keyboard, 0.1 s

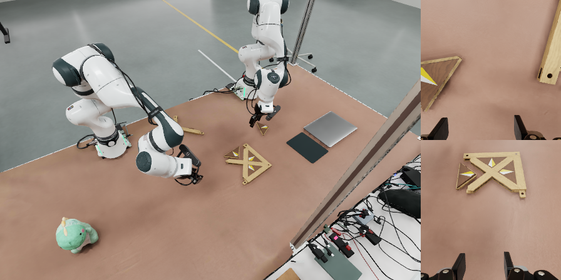R -55 914 602, 48 79 38, 61 1 -79, 48. L 283 995 1033, -11 99 7, -64 -1 -77, 75. Camera 1104, 0 75 67, 100 -1 0

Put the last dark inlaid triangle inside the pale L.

R> x1 L> d13 w16 k1 e8
